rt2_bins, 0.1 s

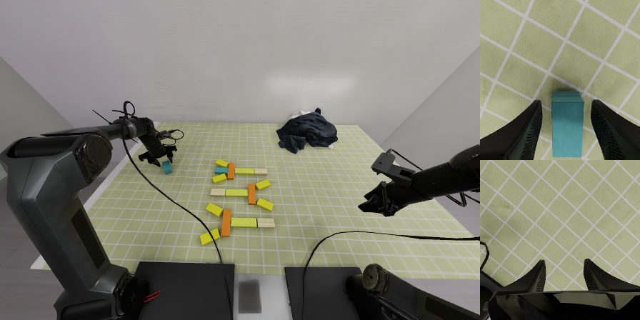R 200 -368 117, 18 16 -97, 64 -77 -1, 45. L 446 374 33, 15 8 -99, 46 -89 -1, 47. Camera 16 28 504, 68 -1 -73, -1 -100 1

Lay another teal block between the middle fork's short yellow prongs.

0 128 128 128 128 128 128 138 128 129 128 128 128 130 145
